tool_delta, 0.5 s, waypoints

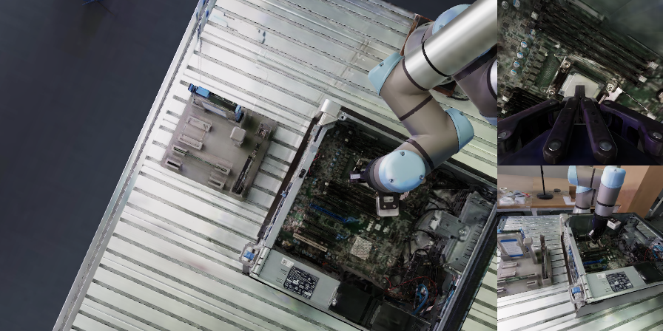R 284 1438 34, 0 100 -2, 100 1 6, 0. Camera 1494, 0 100 4, 100 0 0

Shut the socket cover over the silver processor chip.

R499501502500503556500
